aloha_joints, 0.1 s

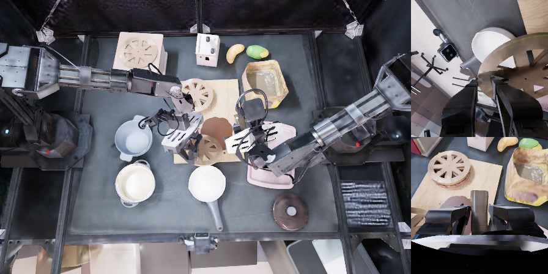R joints 26 3 24 -48 80 117, -5 -119 151, 71 20 -67, 28 -96 1, 24. L joints 4 15 5 -39 68 -139, -104 21 143, -57 -13 -81, 77 -43 -48, 16. Camera -282 -15 874, 32 0 -95, -2 -100 -1
[0.075, 0.263, 0.092, -0.674, 1.184, -2.434, 0.27, 0.461, 0.046, 0.420, -0.842, 1.390, 2.050, 0.41]

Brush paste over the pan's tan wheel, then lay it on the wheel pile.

[0.188, 0.274, 0.088, -0.817, 1.258, -2.455, 0.00, 0.461, 0.046, 0.420, -0.842, 1.390, 2.050, 0.00]
